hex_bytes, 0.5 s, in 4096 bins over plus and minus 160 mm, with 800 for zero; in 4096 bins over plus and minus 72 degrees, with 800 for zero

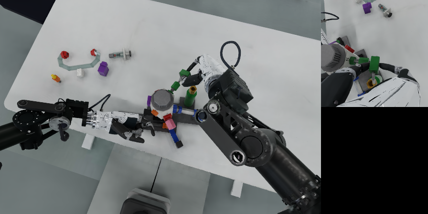R 59 572 260, -57 80 20, 50 15 85, 16, tips -1 108 196, -2 158 203, -11 117 143, -31 122 144, -48 129 144. L -49 625 90, 80 -36 -48, 59 64 49, 40, tips 26 97 198, 28 166 208, 31 119 145, 50 121 142, 66 128 140. Camera 760, -2 96 27, 100 2 0

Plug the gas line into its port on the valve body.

7FD7AA80E800800800FFF800800800800800800800800800800800800800800800800800800800800800892800800800800800800800800800800800800800800800
